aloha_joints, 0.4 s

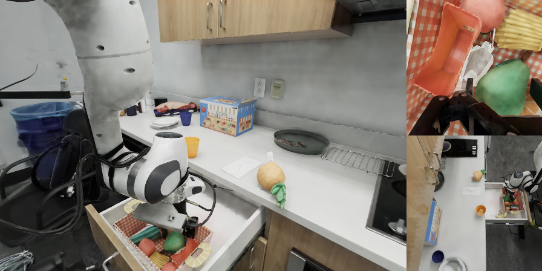R joints -4 26 6 -146 -19 171 -5, 427 43 94, -1 0 -100, -43 90 0, 71. Camera 175 -341 616, 65 67 -37, 72 -70 0
[-0.068, 0.459, 0.098, -2.548, -0.340, 2.986, -0.086, 0.80]

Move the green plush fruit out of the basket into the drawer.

[-0.037, 0.520, 0.062, -2.527, -0.374, 3.040, -0.050, 0.19]
